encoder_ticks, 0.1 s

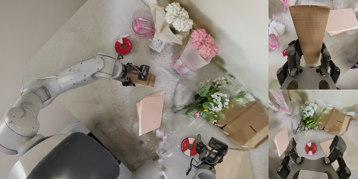R joints -88 -74 112 -118 -57 -25 65, 453 -330 203, 78 24 -58, 28 -96 -2, 121. L joints 64 -66 -66 -102 54 -31 -75, 440 120 137, 31 -41 -86, -86 -51 -7, 63. Camera 276 -26 1368, 10 9 -99, 67 -74 0
1049,1203,3322,704,1394,1769,2788,121,2775,1296,1302,884,2665,1694,1194,63

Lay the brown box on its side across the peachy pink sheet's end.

1049,1203,3322,704,1394,1769,2788,121,2672,1233,1398,965,2677,1767,1103,57
